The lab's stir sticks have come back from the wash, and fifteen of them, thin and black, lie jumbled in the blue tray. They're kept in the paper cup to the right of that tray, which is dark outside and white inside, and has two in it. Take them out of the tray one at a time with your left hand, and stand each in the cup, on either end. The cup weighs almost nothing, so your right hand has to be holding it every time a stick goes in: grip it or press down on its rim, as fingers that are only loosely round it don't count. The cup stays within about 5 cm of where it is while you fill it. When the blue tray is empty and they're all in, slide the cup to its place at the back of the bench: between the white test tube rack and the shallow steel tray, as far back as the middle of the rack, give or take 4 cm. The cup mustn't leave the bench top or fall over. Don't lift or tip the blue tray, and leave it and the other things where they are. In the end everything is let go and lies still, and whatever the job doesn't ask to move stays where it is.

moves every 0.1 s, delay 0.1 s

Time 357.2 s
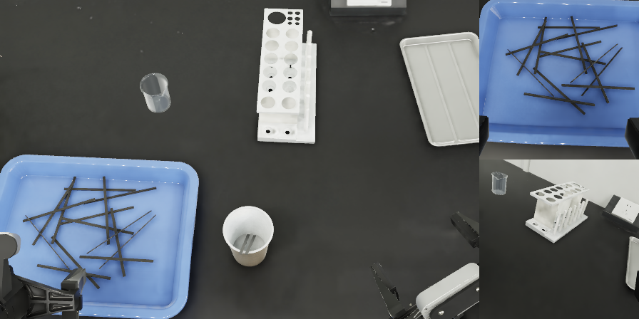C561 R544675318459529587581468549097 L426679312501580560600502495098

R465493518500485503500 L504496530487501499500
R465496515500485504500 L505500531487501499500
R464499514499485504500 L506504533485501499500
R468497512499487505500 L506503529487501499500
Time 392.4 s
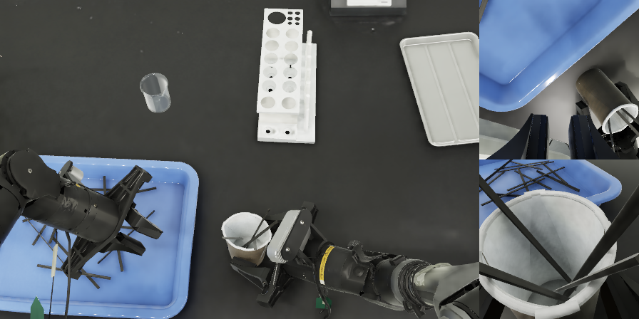C561 R493707330418541540545501589054 L458689323545589503565465567012

L471516513511516523500
L472518514509517523500
L474520514508517522500
L480515516508512516500
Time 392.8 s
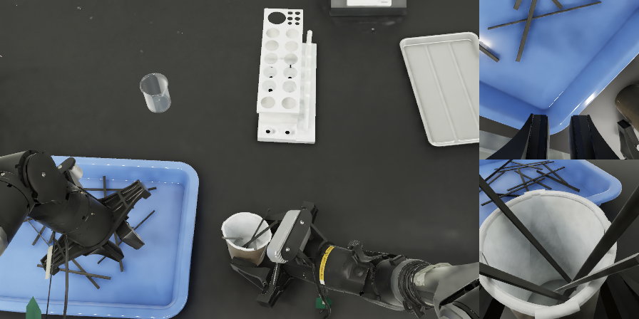C561 R493707330418541540545501589054 L451693322529596500580476555013

L483514517507512515500
L485514517507512514500
L486514518507513514500
L487511518508510511500
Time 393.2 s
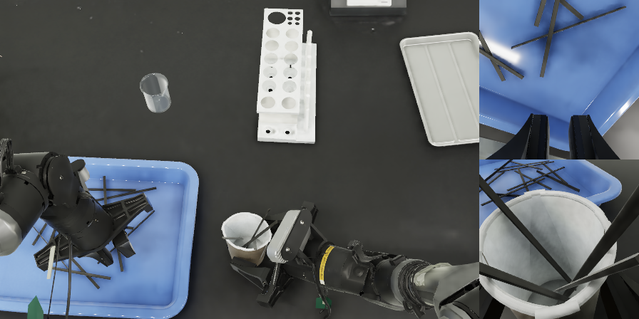C561 R493707330418541540545501589054 L448697321517598496588487545013

L489509519508510510500
L491509520508510510500
L492511520508511511500
L492511520508512511500
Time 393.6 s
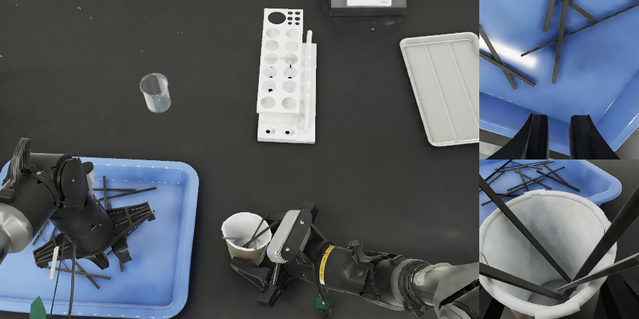C561 R493707330418541540545501589054 L446700321509599493593494537012

L492510521508512510500
L493507521508509508500
L494504522509507506500
L494502521510505504500
